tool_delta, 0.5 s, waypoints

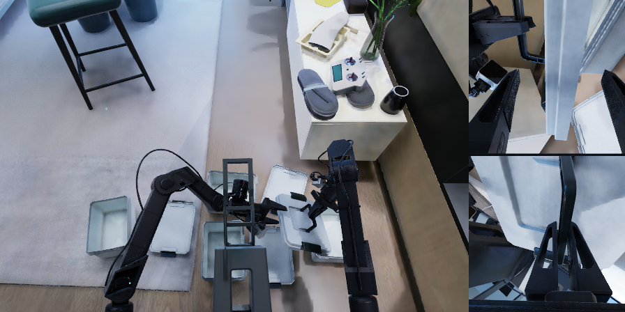R 264 985 366, -56 68 -47, 81 56 -17, 9. L 150 992 359, 94 33 -8, -34 89 -31, 68. Camera 1291, -1 85 53, 100 2 0

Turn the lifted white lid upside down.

R500500499500500501491 L502500508499501500499
